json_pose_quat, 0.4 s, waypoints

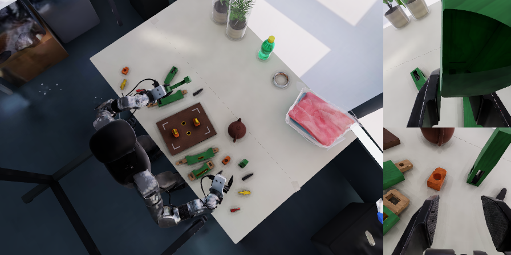R 285 -297 54, 85 29 -43, 41 -88 22, 48. L 322 175 118, 93 -4 -37, -17 -93 -33, 26. Camera 107 -282 1257, 15 21 -97, 79 -61 -1
{"right": {"position": [0.285, -0.297, 0.054], "rotation": [0.021, -0.811, -0.241, -0.532], "gripper": 0.048}, "left": {"position": [0.322, 0.175, 0.118], "rotation": [0.091, -0.811, 0.166, -0.554], "gripper": 0.026}}

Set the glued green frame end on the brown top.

{"right": {"position": [0.296, -0.217, 0.124], "rotation": [0.070, -0.713, -0.450, -0.532]}, "left": {"position": [0.317, 0.103, 0.128], "rotation": [0.009, -0.728, 0.403, -0.554], "gripper": 0.000}}
